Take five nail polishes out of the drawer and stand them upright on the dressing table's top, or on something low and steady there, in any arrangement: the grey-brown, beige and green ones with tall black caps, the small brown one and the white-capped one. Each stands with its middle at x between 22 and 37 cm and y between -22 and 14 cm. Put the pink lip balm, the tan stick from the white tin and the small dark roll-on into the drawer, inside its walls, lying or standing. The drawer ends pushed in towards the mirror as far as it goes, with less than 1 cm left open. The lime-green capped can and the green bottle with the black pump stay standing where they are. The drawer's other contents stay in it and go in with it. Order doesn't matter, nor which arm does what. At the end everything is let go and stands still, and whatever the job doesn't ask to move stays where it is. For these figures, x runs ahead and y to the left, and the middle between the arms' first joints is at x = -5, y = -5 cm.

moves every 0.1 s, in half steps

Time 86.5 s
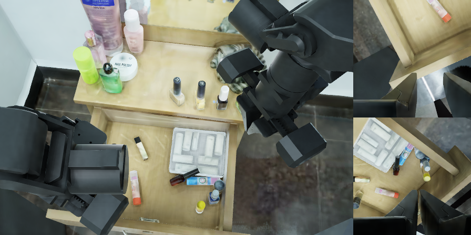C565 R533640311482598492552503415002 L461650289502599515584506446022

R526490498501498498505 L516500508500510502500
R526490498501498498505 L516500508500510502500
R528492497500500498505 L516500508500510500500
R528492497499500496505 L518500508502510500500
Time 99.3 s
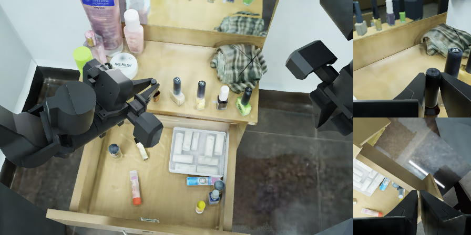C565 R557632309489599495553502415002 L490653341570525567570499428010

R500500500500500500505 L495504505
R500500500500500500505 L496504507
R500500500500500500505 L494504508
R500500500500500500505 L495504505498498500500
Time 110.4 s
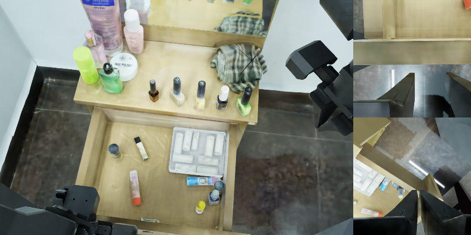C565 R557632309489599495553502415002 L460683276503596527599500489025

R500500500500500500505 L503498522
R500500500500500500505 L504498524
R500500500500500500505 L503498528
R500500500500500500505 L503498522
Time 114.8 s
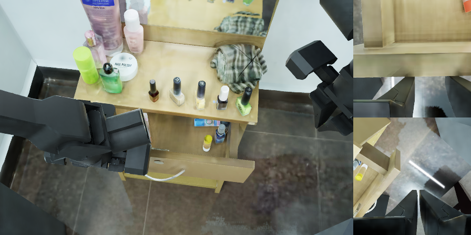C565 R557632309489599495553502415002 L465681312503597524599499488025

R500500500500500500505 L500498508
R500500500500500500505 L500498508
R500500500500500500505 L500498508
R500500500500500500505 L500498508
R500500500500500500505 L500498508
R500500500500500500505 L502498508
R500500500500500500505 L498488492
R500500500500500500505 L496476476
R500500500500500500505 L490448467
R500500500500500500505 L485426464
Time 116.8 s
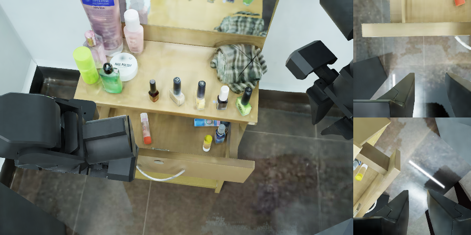C565 R557632309489599495553502415024 L461662304503596527599500489025

R500500500500500500515
hold
hold
hold
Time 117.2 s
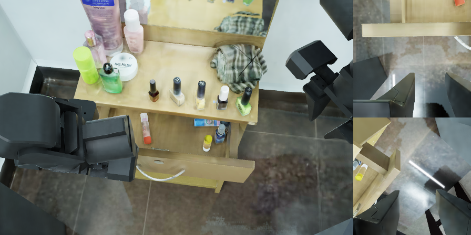C565 R557632309489599495553502415029 L461661304503596527599500489025

hold
hold
hold
hold
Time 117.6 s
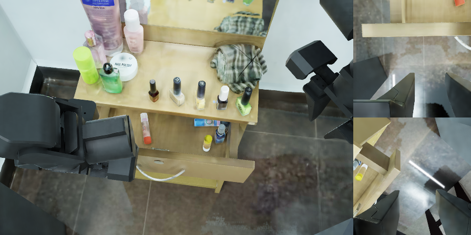C565 R557632309489599495553502415029 L461661304503596527599500489025

hold
hold
hold
hold
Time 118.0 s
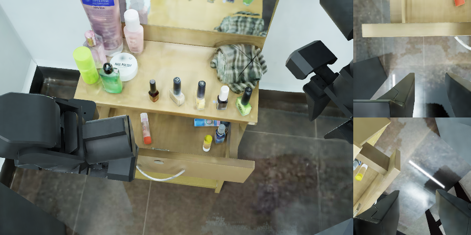C565 R557632309489599495553502415029 L461661304503596527599500489025

hold
hold
hold
hold
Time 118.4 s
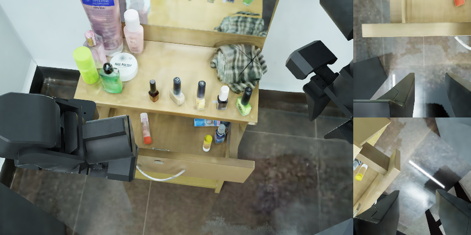C565 R557632309489599495553502415029 L461661304503596527599500489025

done
